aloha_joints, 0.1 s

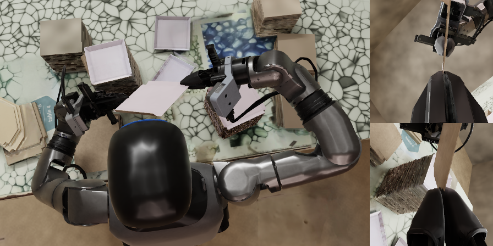R joints 86 -105 -108 -20 49 -38 52, 199 -75 295, 12 90 -43, 52 31 80, 0. L joints -29 44 -27 1 -55 -60 -64, 200 52 257, -15 -84 51, -71 -27 -65, 0. Camera -48 -30 948, 25 -4 -97, -17 -99 0
[-0.509, 0.776, -0.477, 0.022, -0.956, -1.039, -1.111, 0.00, 1.506, -1.841, -1.884, -0.344, 0.857, -0.670, 0.901, 0.00]

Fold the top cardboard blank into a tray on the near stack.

[-0.557, 0.919, -0.553, -0.097, -1.203, -0.738, -1.156, 0.00, 1.449, -1.845, -1.939, -0.341, 0.844, -0.679, 1.001, 0.00]
